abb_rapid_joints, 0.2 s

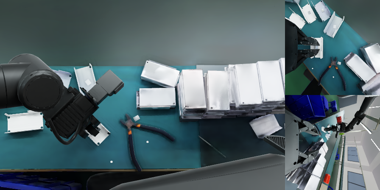R joints 36 -95 58 -118 -5 -56 -45, 149 -213 191, 68 68 -26, 71 -71 0, 70. L joints -87 44 -123 -117 117 49 43, 262 166 23, 0 0 -100, -76 -65 0, 17. Camera 148 35 836, 22 -2 -97, -11 -99 0
T_ROB_R: MoveAbsJ [36.2,-94.5,57.9,-118.0,-4.6,-56.3,-45.0], vmax, fine, tool0;
T_ROB_R: g_MoveTo 69.6;
T_ROB_L: MoveAbsJ [-87.5,43.7,-122.6,-116.9,116.5,48.7,42.8], vmax, fine, tool0;
T_ROB_L: g_MoveTo 16.6;

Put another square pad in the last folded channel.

T_ROB_R: g_MoveTo 69.9;
T_ROB_L: MoveAbsJ [-86.9,43.3,-122.7,-116.3,116.1,48.4,42.5], vmax, fine, tool0;
T_ROB_L: g_MoveTo 4.4;
